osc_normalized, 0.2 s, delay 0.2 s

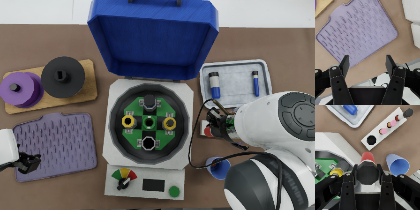R 465 -187 239, -2 2 -100, -71 -70 -1, 41. L 400 359 272, -1 0 -100, -44 -90 0, 65. Camera 444 9 851, 16 -2 -99, 0 -100 2

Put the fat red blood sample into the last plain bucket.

[-0.043, 0.164, 0.054, -0.002, 0.000, 0.003, 0.98, 0.000, 0.000, 0.000, 0.000, 0.000, 0.000, -0.48]
